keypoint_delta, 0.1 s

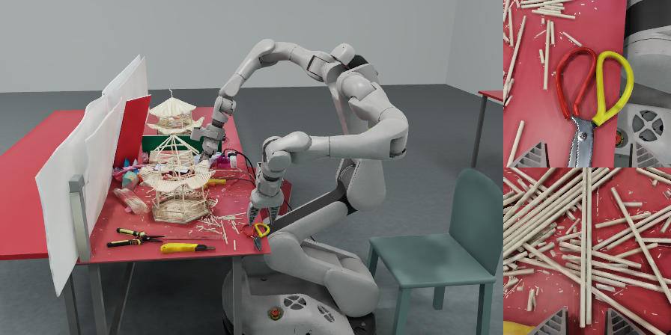R -244 775 2043, -37 93 -8, -22 0 98, 29. L 32 728 1463, -12 88 45, 97 1 24, 64. Camera 822, 0 34 94, 100 0 0

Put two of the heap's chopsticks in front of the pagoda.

R500500500499499505501499496 L501501500506499502498501499
